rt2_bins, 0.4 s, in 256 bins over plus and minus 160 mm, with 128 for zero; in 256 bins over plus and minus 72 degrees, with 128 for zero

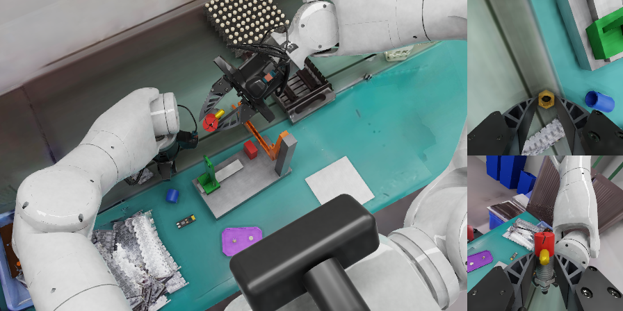R 383 -56 288, -9 89 -45, 83 32 46, 24. L 447 39 16, 0 0 -100, -94 34 0, 37. Camera 37 84 1071, 31 -17 -93, -48 -88 0

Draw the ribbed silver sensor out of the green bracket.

0 133 135 138 159 172 119 255 129 128 128 128 128 128 144
